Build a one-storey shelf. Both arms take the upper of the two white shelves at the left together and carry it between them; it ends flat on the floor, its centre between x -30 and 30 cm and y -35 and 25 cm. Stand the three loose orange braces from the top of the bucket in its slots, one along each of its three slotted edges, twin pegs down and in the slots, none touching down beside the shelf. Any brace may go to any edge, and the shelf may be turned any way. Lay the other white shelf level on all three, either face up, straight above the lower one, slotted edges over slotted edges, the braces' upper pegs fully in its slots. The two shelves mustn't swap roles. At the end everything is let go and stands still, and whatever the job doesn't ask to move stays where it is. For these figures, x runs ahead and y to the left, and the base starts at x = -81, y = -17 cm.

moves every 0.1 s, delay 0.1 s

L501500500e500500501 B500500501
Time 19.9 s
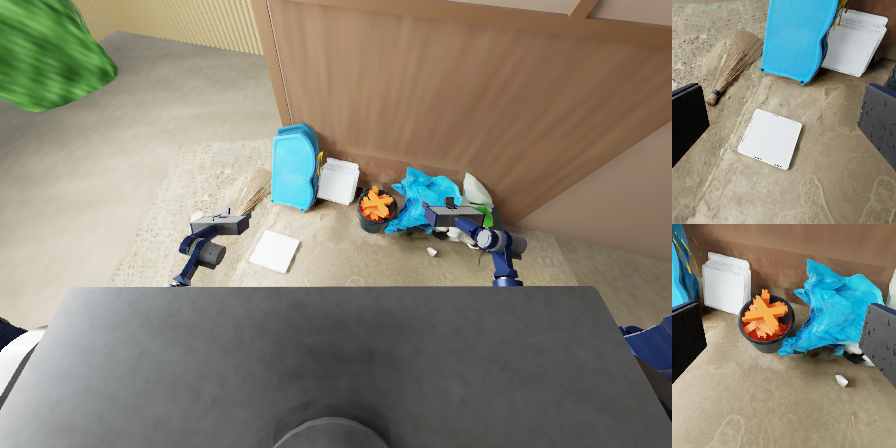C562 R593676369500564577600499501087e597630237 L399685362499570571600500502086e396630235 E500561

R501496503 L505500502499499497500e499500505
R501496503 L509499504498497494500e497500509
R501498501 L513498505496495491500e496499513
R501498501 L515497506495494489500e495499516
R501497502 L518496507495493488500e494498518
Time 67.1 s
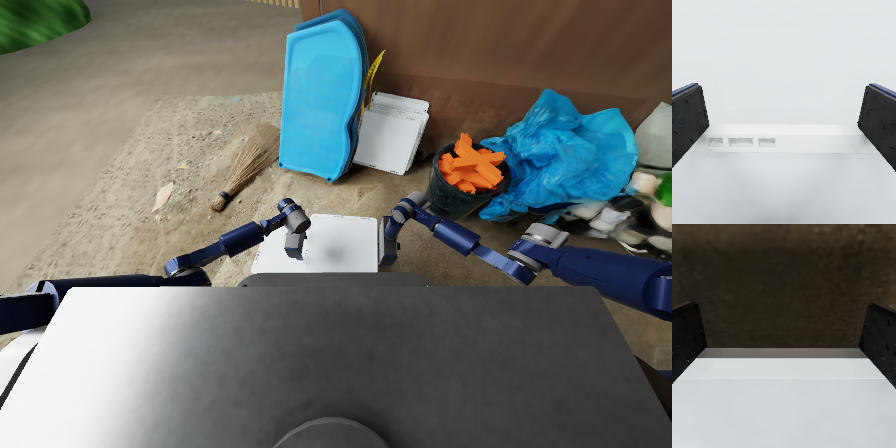C562 R546714324500600499491499400087e599615282 L466713331501600499509501600086e419621280 E500561

R495499500 L504500500 B499482500
R495499500 L504499500 B499482500
R495499500 L505499500 B499482500
R494500500 L505500500 B499482500
R495500500 L504500500 B499481500
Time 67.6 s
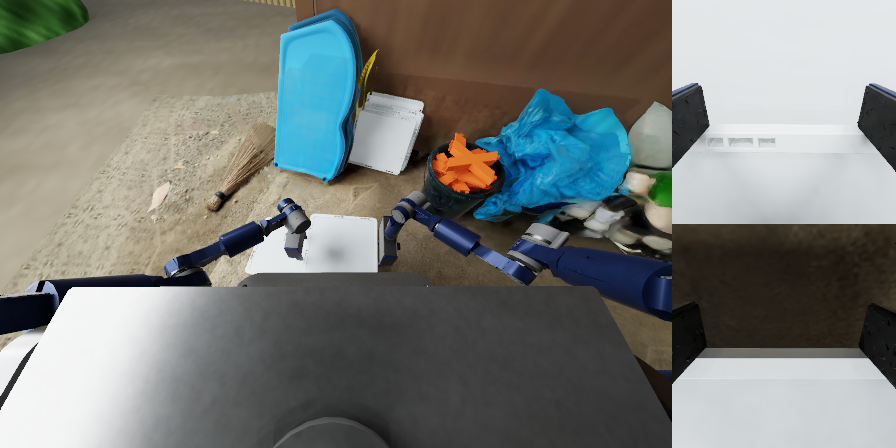C562 R549708326500600499492499400087e602608284 L468706332501600499508501600086e422614280 E500561

R495499501 L504499501 B499481500
R495499501 L505499501 B499481500
R495499500 L505500500 B499482500
R494499500 L504500500 B499482500
R495499500 L504500500 B499482500
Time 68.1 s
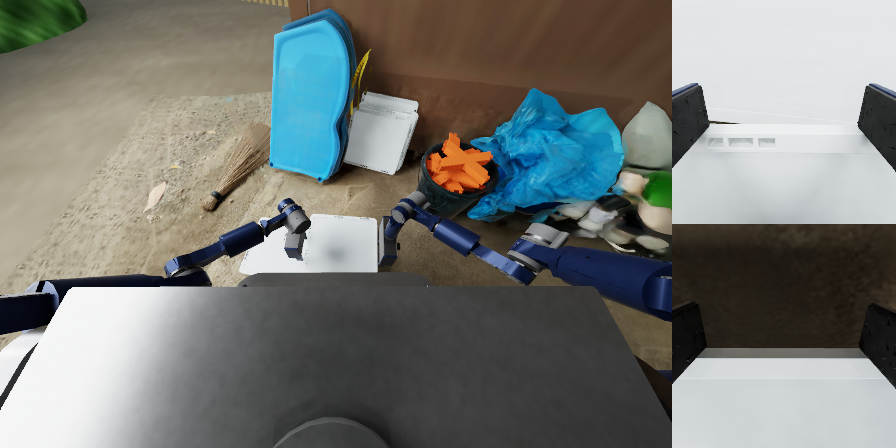C562 R549711325500600499492499400087e602612283 L469710331501600499508501600086e423617279 E500561

R495499500 L505500500 B499482500
R495499501 L505499500 B499481500
R495499501 L505499500 B499481500
R495499500 L505500500 B499481500
R495499500 L504500500 B499482500
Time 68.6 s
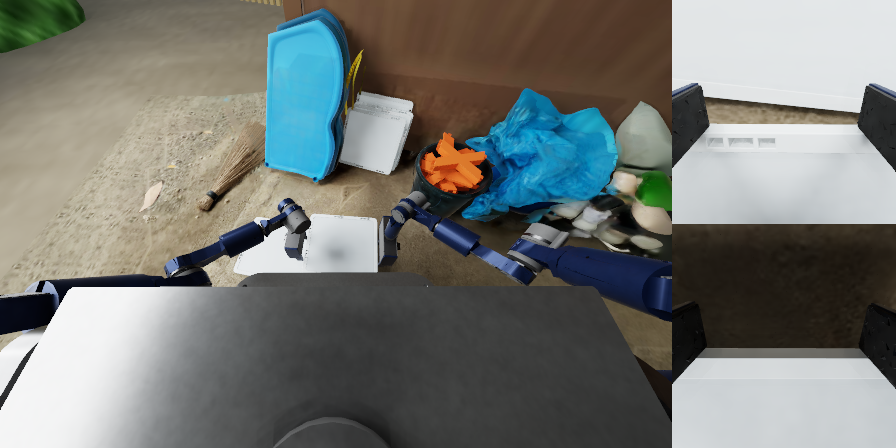C561 R548712330500600499491499400087e601613288 L468711337501600499509501600086e421618286 E500561

R494499500 L504500500 B499482500
R495499500 L505499500 B499482500
R495499500 L505499500 B503484499
R495499500 L505500500 B507486499
R495499500 L504500500 B511488499
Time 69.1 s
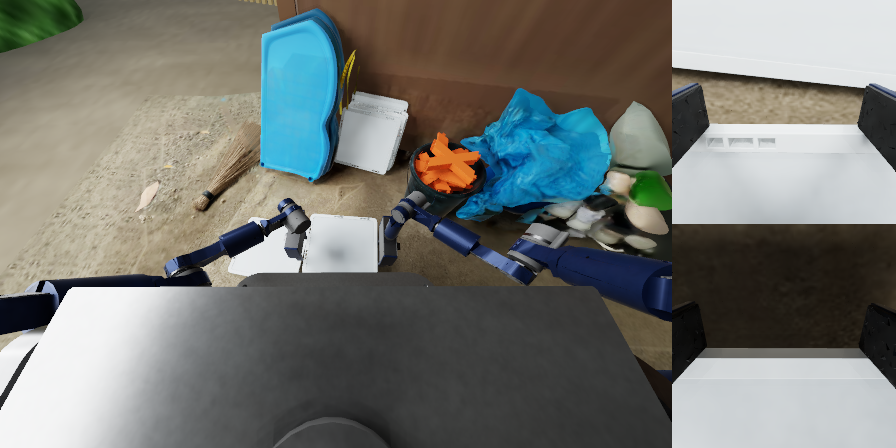C562 R546710331500600499492499400087e599611289 L466709337501600499508501600086e419617285 E500561

R494499501 L504499501 B514489498
R495499501 L505499501 B515489498
R495499500 L505500500 B515489498
R495499500 L504500500 B515489498
R495499500 L505500500 B515489498
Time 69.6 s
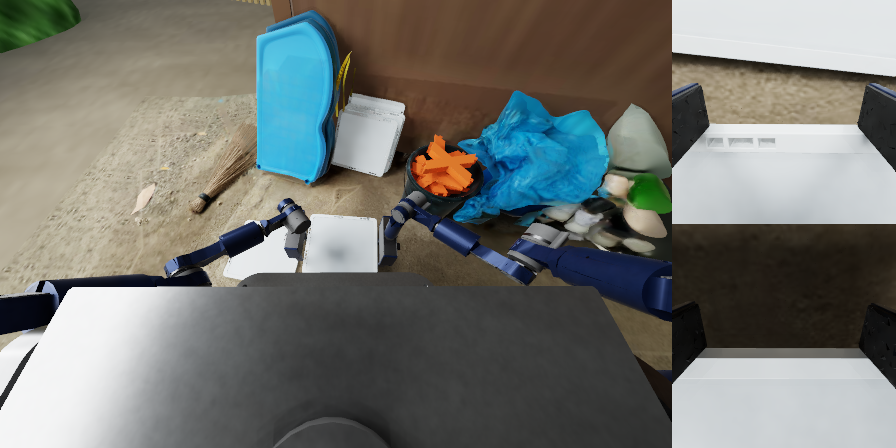C561 R545709330500600499491499400087e598610288 L465708336501600499509501600086e418615285 E500561

R495499500 L505500500 B515489497
R495499501 L504499500 B515489497
R495499501 L505499500 B515489497
R495499500 L505500500 B515490498
R495499500 L504500500 B515490498
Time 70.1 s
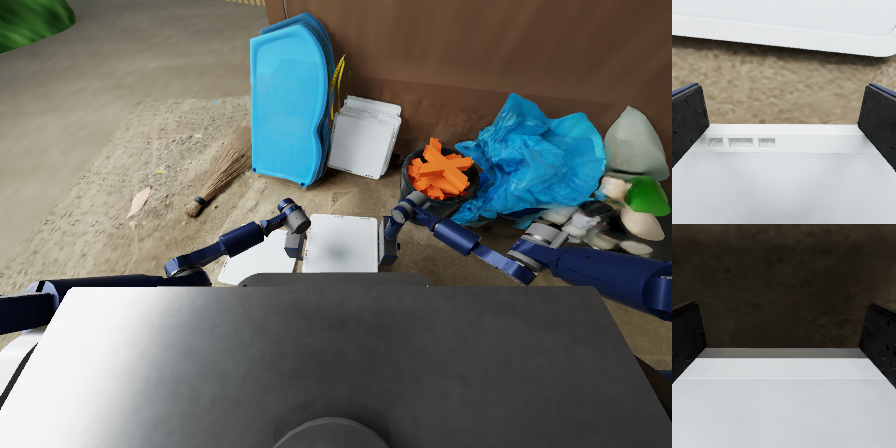C561 R544710328500600499491499400087e597611286 L464709334501600499509501600086e418616283 E500561

R495499500 L504499500 B515490498
R494499500 L505499500 B515489497
R495499501 L505500500 B515489497
R495499501 L504500500 B515489498
R495499500 L505500500 B515489498
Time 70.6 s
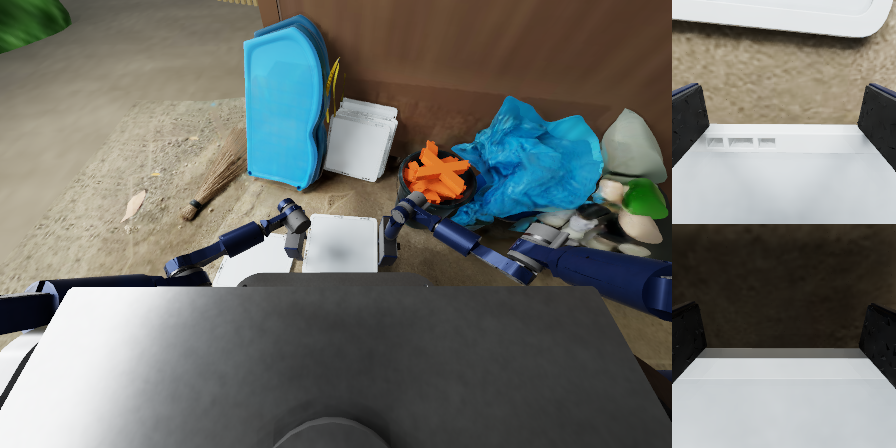C561 R544711328500600499490499401087e597612286 L464710336500600499510501599086e417618285 E500561

R495499500 L505500500 B515489498
R494499500 L504499501 B515489497
R495500500 L504499501 B515489497
R495499500 L505500500 B515489497
R495499500 L505500500 B515489498
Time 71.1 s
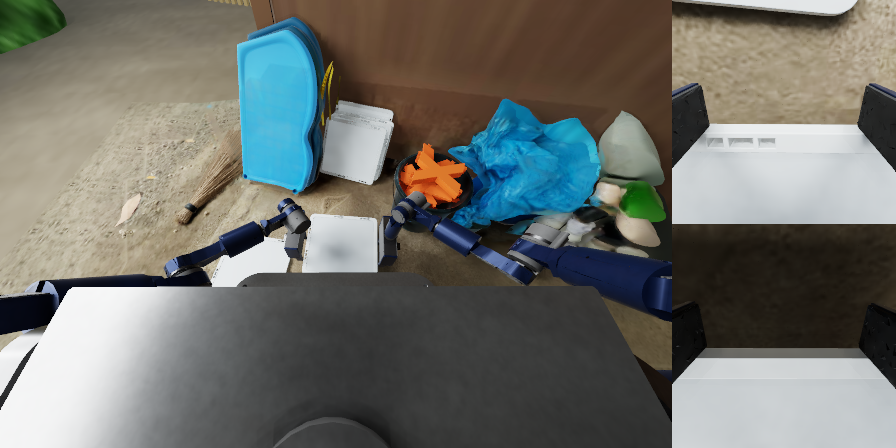C562 R546711329500600499492499400087e599612287 L465710335501600499508501600086e419618283 E500561

R495499501 L505499500 B515490498
R495499501 L505499500 B511492498
R495499500 L504500500 B507495499
R495499500 L504500500
R495499500 L505500500
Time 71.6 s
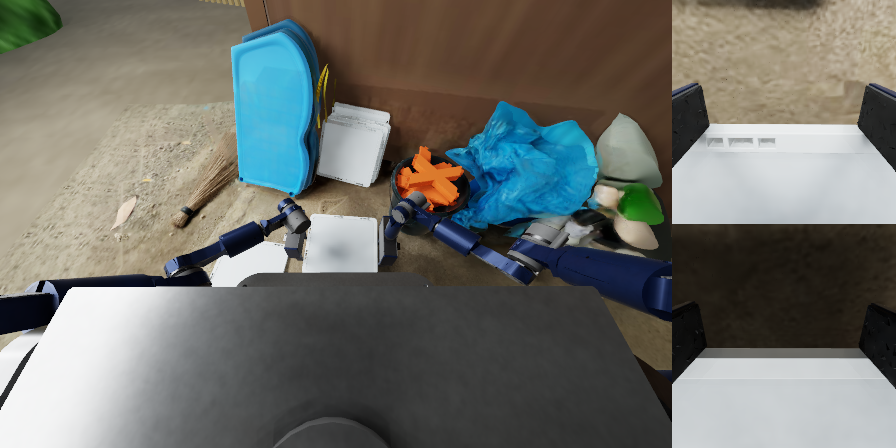C562 R544711328500600499492499400087e598612287 L464710334501600499508501600086e418618282 E500561

R494499500 L505499500
R494499500 L504499501
R495499500 L504500501
R495499500 L505500500
R495499501 L505499500
R495499501 L505500500
R495499500 L505500500
R495499500 L504499500
R495499500 L504499500
R494499500 L505500500
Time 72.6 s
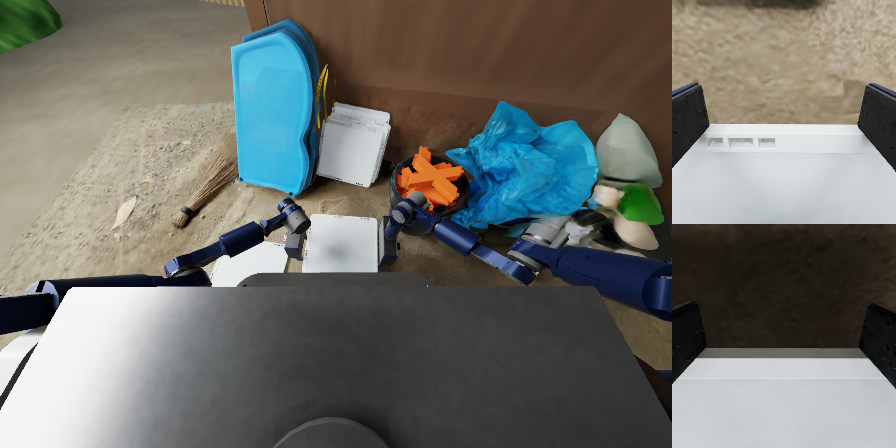C562 R544711328500600499492499400087e598612287 L464710334501600499508501600086e418618282 E500561

R494499500 L505500500
R495499501 L504500500
R495499501 L505499500
R495506500 L505505500
R495512500 L504512500
R494517500 L505518500
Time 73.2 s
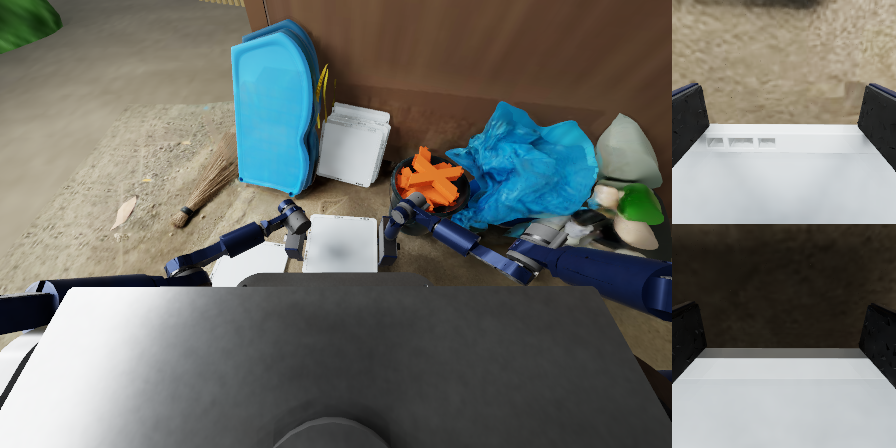C562 R544713329500600499493499400087e597612287 L464712334501600499507501600086e419617282 E500561

R494522500 L505523501
R495521500 L505521501
R495518501 L505518500
R494513501 L505513500
R494509501 L504509501
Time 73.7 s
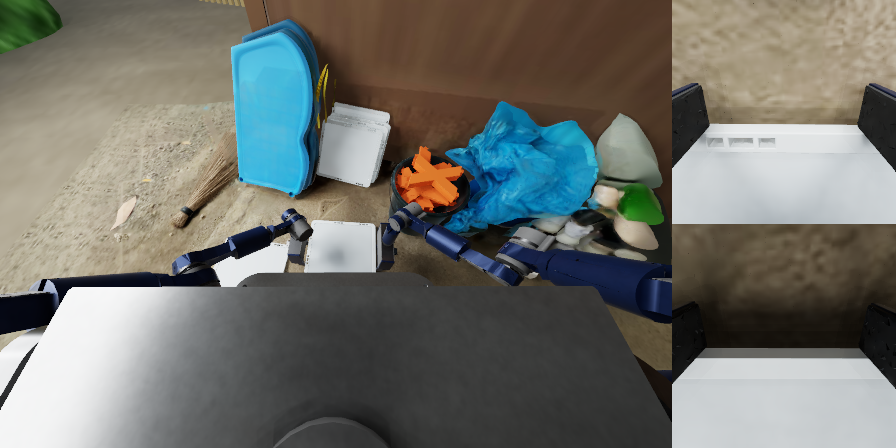C562 R544724328500600498493498400087e591614286 L464723333501600498507502600086e423616283 E500561

R494505501 L504506501
R494503501 L505504500
R495501501 L505501501
R495500500 L505500501
R501500500 L499500501
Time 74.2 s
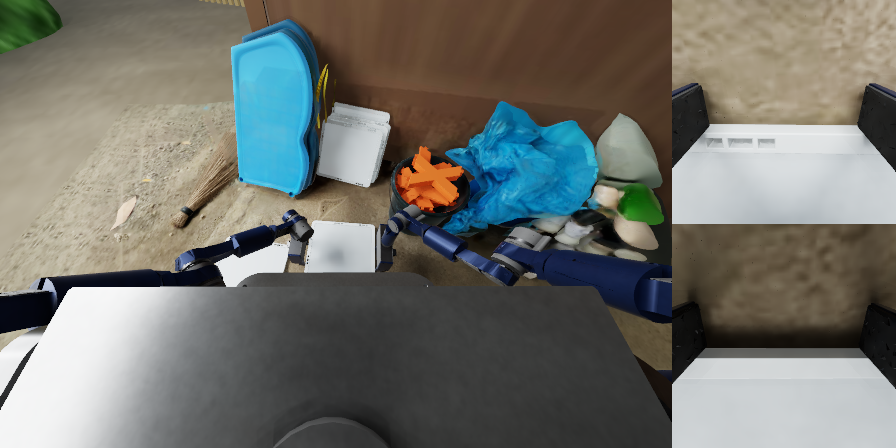C562 R544726328500600499492499400087e589614286 L464725334501600498508501600086e425614284 E500561

R506499501 L494499502
R507495500 L492496501
R508492499 L492493500
R506486500500500500468 L494492500
R502480500500500500468 L497492500
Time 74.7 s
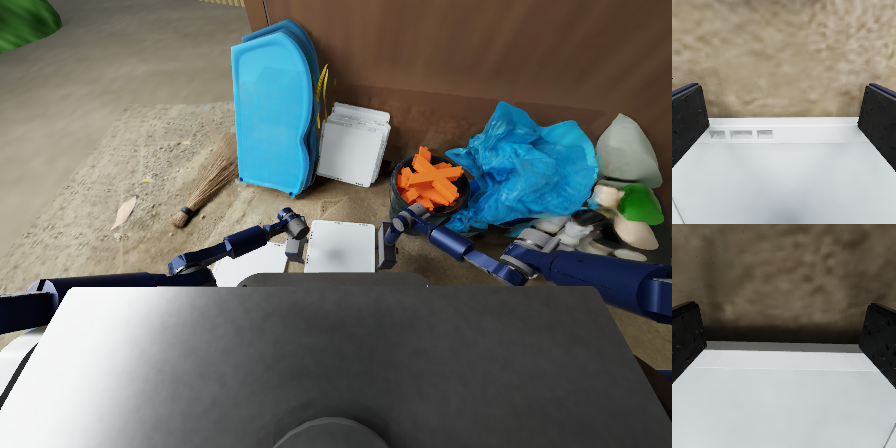C562 R545723329497600500494499400076e595614285 L463722335504600500509500600086e420617283 E500561

R503463502501499500489 L498486500
R506448505501498499500 L498479499
R509445508505493497500 L496477499
R511446511509489495500 L494476499500499500500
R514447513510485494500 L492475499
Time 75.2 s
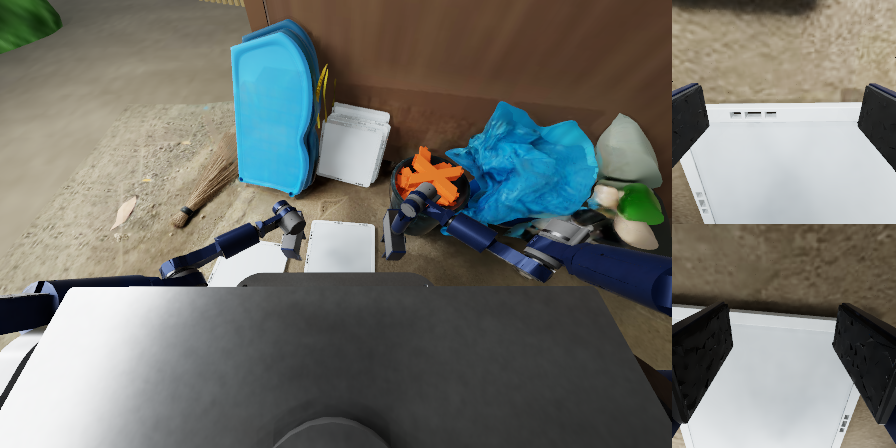C562 R547699331499600505501505400056e606609289 L462712335504600500509500600086e414618281 E500561

R516448515512483493500 L492475499
R518449519514481492500 L491474499
R520450521515479491500 L489473499
R521455521515479491500 L489475499
R520459521515478491500 L489476499
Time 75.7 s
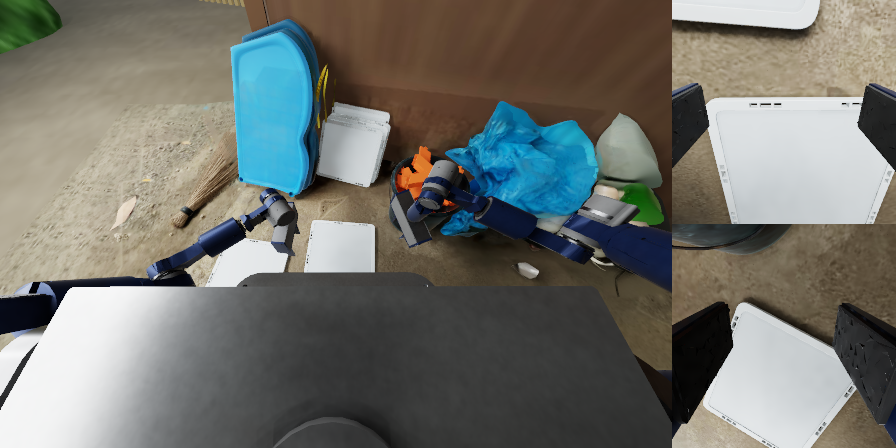C562 R556671340507595530538525411056e619597294 L457697334504600500509500600086e407619281 E500561

R521462522515478491500 L489477499
R521465522515479491500 L489478499
R521469521515479491500 L489479499
R520471521515479491500 L489479499501499500500
R520473522516479491500 L489480499
